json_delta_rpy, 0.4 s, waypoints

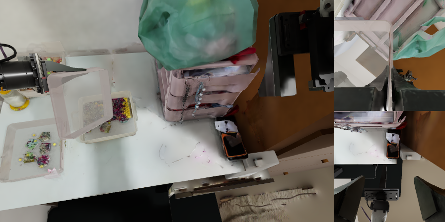R 274 -273 320, 50 -1 -87, 0 -100 2, 87. L 438 96 195, 34 -87 -37, 69 -3 72, 3. Camera 122 -26 564, 46 -14 -88, -16 -98 8

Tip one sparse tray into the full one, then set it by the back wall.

{"right": {"position": {"x": -0.1, "y": 0.0, "z": 0.0}}, "left": {"position": {"x": 12.3, "y": -6.5, "z": 17.3}, "rotation": {"roll": 22.9, "pitch": -8.4, "yaw": -4.5}, "grip": 0.00}}
